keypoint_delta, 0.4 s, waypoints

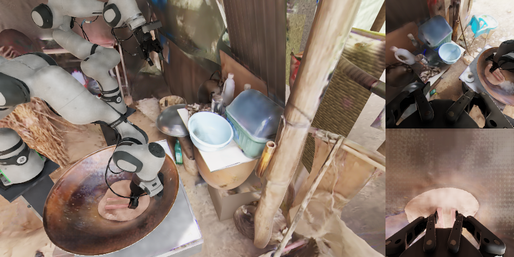R -277 833 510, -42 91 -4, 9 1 -100, 47. L -177 388 1011, 44 86 -24, -48 0 -88, 89. Camera 907, 0 63 78, 100 0 0

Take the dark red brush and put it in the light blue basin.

R508433498505501471491500551 L506526439478508504496505493
